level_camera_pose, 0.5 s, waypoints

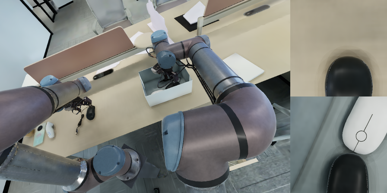R -9 673 531, 8 99 -10, -61 12 78, 73. L -603 686 415, 0 100 0, -97 0 -23, 82. Camera 1012, -21 82 53, 97 25 0
R498668383508599490439512578073 L349672354500600500403500477082

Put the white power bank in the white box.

R498659383508599490439512578073
